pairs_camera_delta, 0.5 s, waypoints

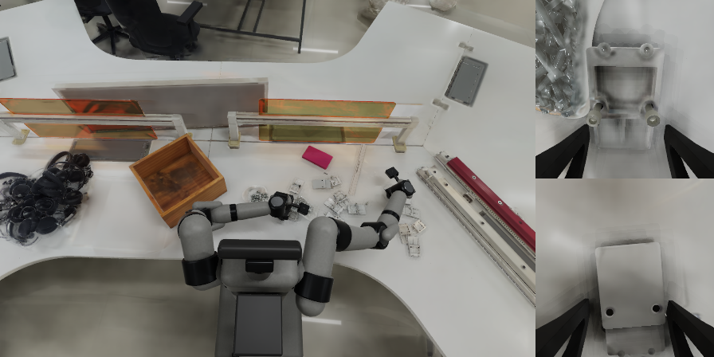R 594 72 1354, 6 22 97, 91 -41 4, 61. L 72 155 1302, 7 51 86, -29 83 -47, 60. Camera 1229, 2 -48 -88

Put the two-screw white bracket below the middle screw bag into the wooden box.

R: position x=+0 y=-2 z=+0 rotation rx=+0.6 ry=+0.1 rz=-0.4 grip=+1 | L: position x=+4 y=+0 z=-1 rotation rx=+0.1 ry=+0.7 rz=+0.0 grip=-1
